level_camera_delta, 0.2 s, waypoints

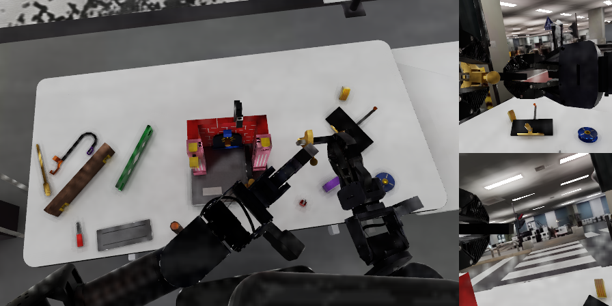R 247 682 293, -26 2 97, -25 96 -9, 14. L 168 657 251, 70 24 67, -26 96 -7, 29. Camera 925, 0 93 36, 100 0 0

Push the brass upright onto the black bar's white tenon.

R500500500500500500486 L499501498499500500501
